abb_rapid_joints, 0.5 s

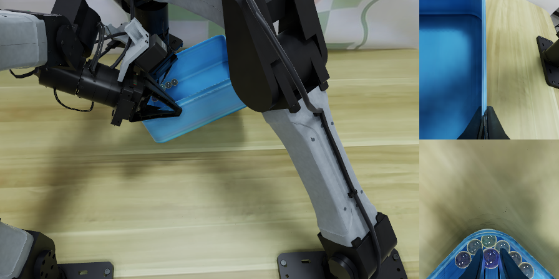R joints 38 138 124 -72 -1 -17, 380 72 46, 3 6 -100, 82 -57 -1, 14. L joints -11 88 51 -42 63 52, 240 30 132, -8 -89 -45, -92 -10 37, 3. Camera -84 1 550, 53 -5 -84, -5 -100 3
T_ROB_R: MoveAbsJ [37.8,138.3,124.3,-72.3,-1.5,-17.1], vmax, fine, tool0;
T_ROB_R: g_MoveTo 13.6;
T_ROB_L: MoveAbsJ [-11.3,88.2,51.5,-41.5,62.8,52.5], vmax, fine, tool0;
T_ROB_L: g_MoveTo 2.9;

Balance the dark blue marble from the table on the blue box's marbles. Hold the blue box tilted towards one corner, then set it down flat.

T_ROB_R: MoveAbsJ [37.5,138.2,123.4,-71.5,-2.3,-16.6], vmax, fine, tool0;
T_ROB_R: g_MoveTo 28.6;
T_ROB_L: g_MoveTo 0.0;
